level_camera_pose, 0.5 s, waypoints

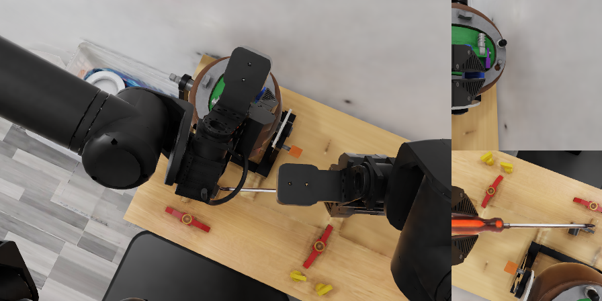R 182 664 82, -1 100 5, 5 -5 100, 25. L 58 629 241, 27 77 58, 90 2 -44, 9. Camera 884, 0 97 23, 100 0 0
R545666270499600505505495600025 L515657310527577558590502456009

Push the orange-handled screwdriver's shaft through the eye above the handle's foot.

R552652278501599510512490599000 L515657310527577558590502456000
